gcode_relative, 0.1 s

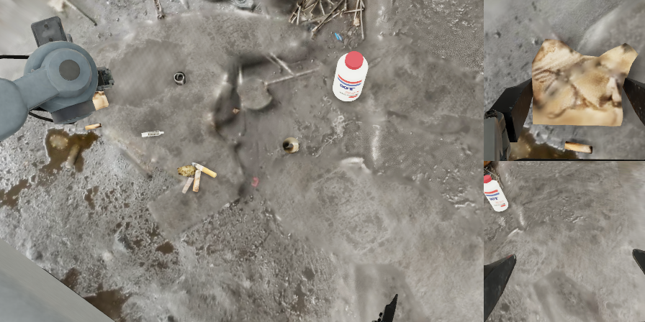R 299 -357 243, 80 11 -59, 14 -99 0, 101. L 324 303 25, 17 31 -94, 82 -57 -4, 76. Camera 129 -176 1115, 22 15 -96, 56 -83 0

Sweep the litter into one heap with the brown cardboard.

T2 G91 G1 X-7.5 Y-10.0 Z-0.6 A-0.3 B0.1 C0.3 S35.3
